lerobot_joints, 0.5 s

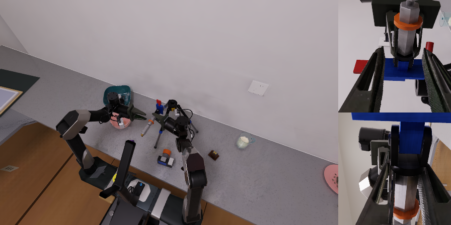R joints 34 102 -65 -39 43 84, 320 20 343, 20 98 -1, 3 -1 -100, 20. L joints -19 91 -53 -41 -65 93, 292 75 347, 6 -100 1, 0 -1 -100, 36. Camera -161 -277 1152, 54 24 -81, 41 -91 0
{"right_j1.pos": 34.4, "right_j2.pos": 101.6, "right_j3.pos": -64.9, "right_j4.pos": -38.5, "right_j5.pos": 42.9, "right_j6.pos": 84.3, "right_grip.pos": 22, "left_j1.pos": -19.3, "left_j2.pos": 91.3, "left_j3.pos": -52.9, "left_j4.pos": -40.7, "left_j5.pos": -65.0, "left_j6.pos": 92.7, "left_grip.pos": 41}

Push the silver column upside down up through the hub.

{"right_j1.pos": 33.9, "right_j2.pos": 100.8, "right_j3.pos": -63.3, "right_j4.pos": -39.1, "right_j5.pos": 44.1, "right_j6.pos": 86.0, "right_grip.pos": 0, "left_j1.pos": -22.3, "left_j2.pos": 92.7, "left_j3.pos": -54.5, "left_j4.pos": -39.9, "left_j5.pos": -62.4, "left_j6.pos": 93.2, "left_grip.pos": 40}
